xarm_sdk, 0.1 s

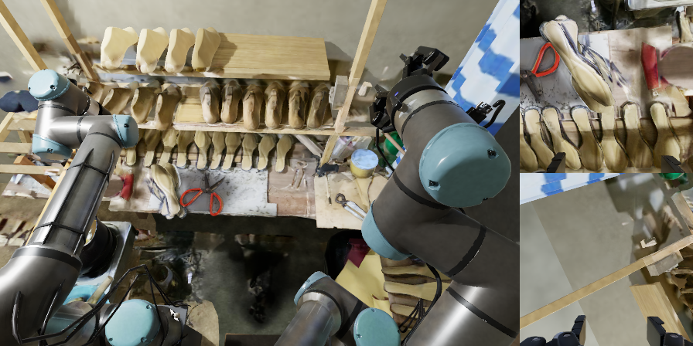R 372 -252 690, 93 -8 -35, -27 47 -84, 59. L 529 447 319, 34 -8 -94, 13 99 -4, 88. Camera -91 -33 1047, 56 4 -83, 4 -100 -1
right.set_servo_cartesian([371.5, -252.2, 689.7, -112.7, 24.7, -104.8])
right.set_gripper_position(576)
left.set_servo_cartesian([528.6, 447.1, 319.2, -177.8, 20.1, 173.3])
left.set_gripper_position(850)

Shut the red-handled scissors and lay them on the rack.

right.set_servo_cartesian([371.6, -252.2, 689.6, -112.8, 24.7, -104.8])
right.set_gripper_position(577)
left.set_servo_cartesian([530.2, 355.1, 230.4, -178.9, 15.8, 169.2])
